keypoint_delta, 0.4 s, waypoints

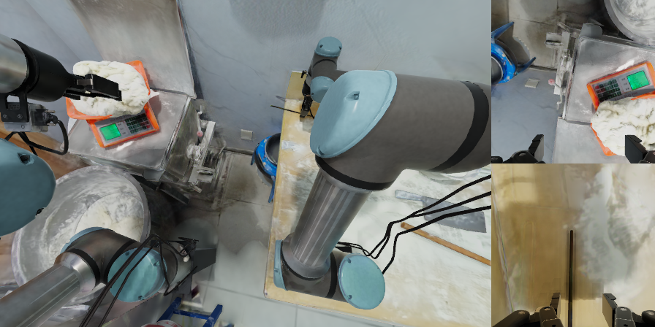R 248 729 557, 0 100 0, -32 0 -95, 49. L -329 339 306, 0 88 48, -100 -2 3, 88. Camera 767, -2 92 38, 100 2 0

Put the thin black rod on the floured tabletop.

R523508500499500495501500504
